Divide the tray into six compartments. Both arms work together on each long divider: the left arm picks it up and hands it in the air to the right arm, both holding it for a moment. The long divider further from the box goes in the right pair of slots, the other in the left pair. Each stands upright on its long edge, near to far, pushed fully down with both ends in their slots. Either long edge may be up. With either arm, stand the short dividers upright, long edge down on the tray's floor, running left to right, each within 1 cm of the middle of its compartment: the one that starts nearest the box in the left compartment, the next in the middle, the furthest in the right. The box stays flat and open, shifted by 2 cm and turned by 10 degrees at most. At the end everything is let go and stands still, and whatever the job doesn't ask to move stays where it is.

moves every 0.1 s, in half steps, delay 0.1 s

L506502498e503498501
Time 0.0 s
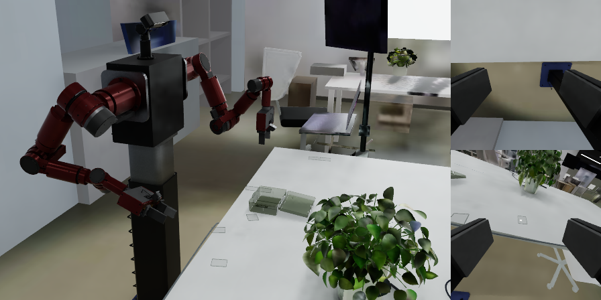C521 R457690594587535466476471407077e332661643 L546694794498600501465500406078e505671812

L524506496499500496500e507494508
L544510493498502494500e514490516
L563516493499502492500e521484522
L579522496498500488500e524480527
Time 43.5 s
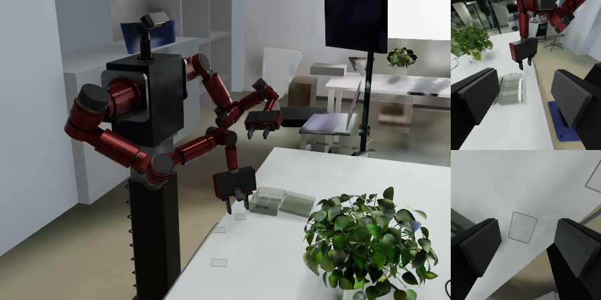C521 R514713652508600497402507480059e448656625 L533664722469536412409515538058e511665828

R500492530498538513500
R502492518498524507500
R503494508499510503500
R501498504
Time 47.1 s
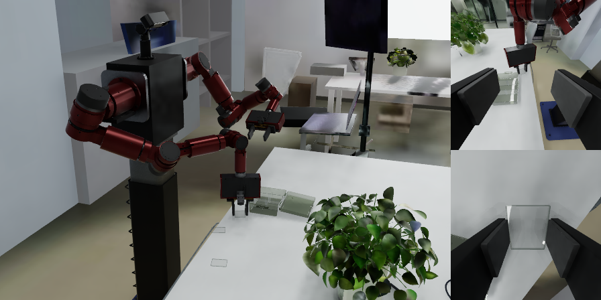C521 R515718656502600500400502498039e451653634 L532664717462538416408495539058e516661822

R501462510526538495500 L490498436518500538500
R503462514535550498500 L482502430511498526500
R502462518540558501500 L479506427503496514500
R503462520542558506500 L470518432494494500500
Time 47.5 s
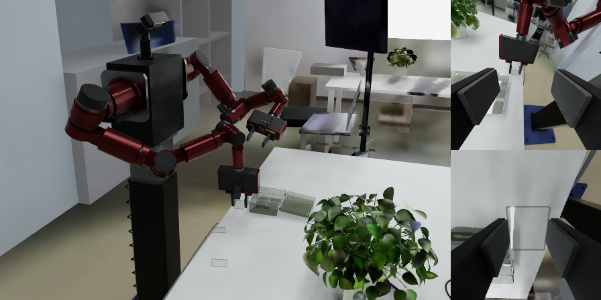C521 R515710660508597524407499536039e448658627 L529665703456537418411472536058e517659811

R502462523544556510500 L467524435485492488500
R504462524543556514500e480528505 L463530449481492481500
R504462524545554518500e481526513 L464530458479490476500
R502458531548552523500 L472526469482492479500
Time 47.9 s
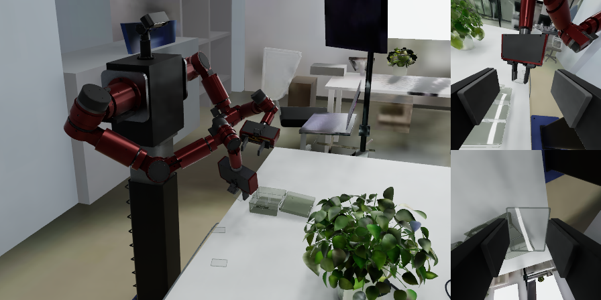C521 R516702664513587547428476565039e444663625 L524670692466532411406488532058e511665807

R502458529550550527500 L476522479488496483500
R504458528549546530500 L488510489493498492500
R504458528548544534500 L495502498
R504456530547540538500
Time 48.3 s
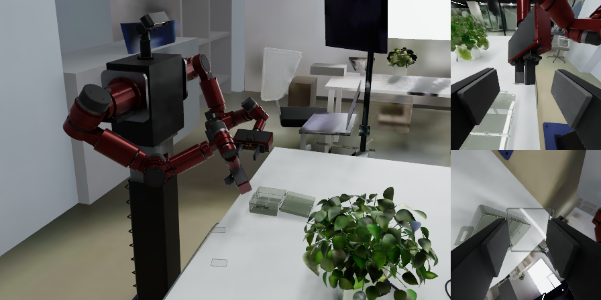C521 R517692672520565573470433568039e441667628 L521673688472527408404500529058e504672807

R504456530548536540500
R505462526542528534500
R502470523533522529500
R501480515522514520500
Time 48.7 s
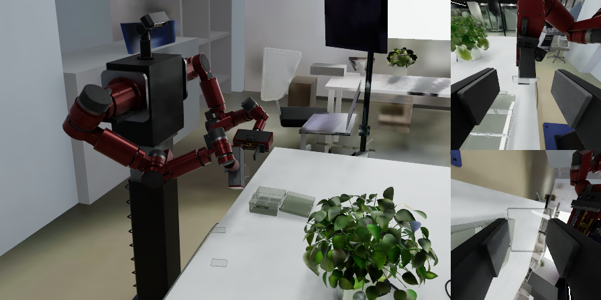C521 R518683677523545586506411545039e439669630 L521673688472527408404500529058e504672807

R501488508512506511500
R501494504506502506500
hold
hold
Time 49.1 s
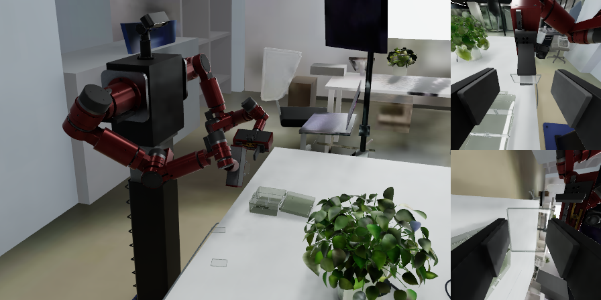C521 R518682679523541588512409540039e439670632 L521673688472527408404500529058e504672807

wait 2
L499502496
L497504491
L493506479
L490508472502502499500
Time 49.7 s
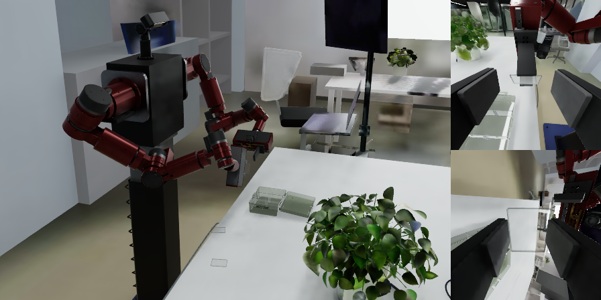C521 R518682679523541588512409540039e439670632 L520674685472527408404500529058e504672805

L489508470
L491508469
L492506477
L495502485
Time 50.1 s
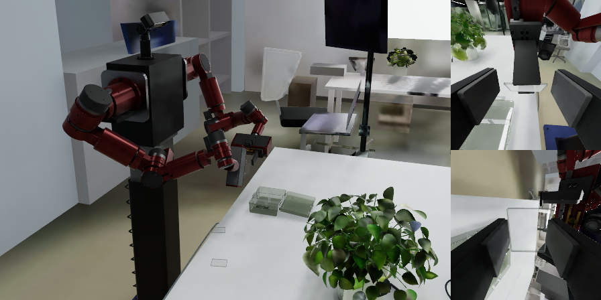C521 R518682679523541588512409540039e439670632 L518676680472528408405500530058e504671801

L497500492500502500495
L499500498500502500495
L502500499500500500491
L500500500500500500491
